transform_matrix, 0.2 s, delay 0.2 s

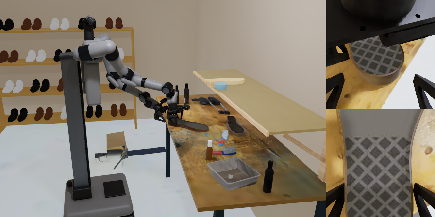R 548 -223 19, 23 -18 -95, -62 -79 0, 88. L 504 -169 27, 46 -77 -44, -86 -51 -1, 89. Base. Camera -2 -2051 812, 23 91 -34, 97 -24 0
right matrix: 0.753 -0.615 0.234 0.548 -0.587 -0.788 -0.183 -0.223 0.297 0.000 -0.955 0.019; gripper: 0.088
left matrix: 0.212 -0.863 0.459 0.504 -0.381 -0.505 -0.774 -0.169 0.900 -0.010 -0.436 0.027; gripper: 0.089
base: 0.000 0.000 0.000

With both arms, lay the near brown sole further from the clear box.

right matrix: 0.757 -0.607 0.243 0.560 -0.580 -0.795 -0.180 -0.229 0.302 -0.005 -0.953 0.017; gripper: 0.090
left matrix: 0.218 -0.862 0.457 0.510 -0.379 -0.506 -0.775 -0.182 0.899 -0.004 -0.437 0.020
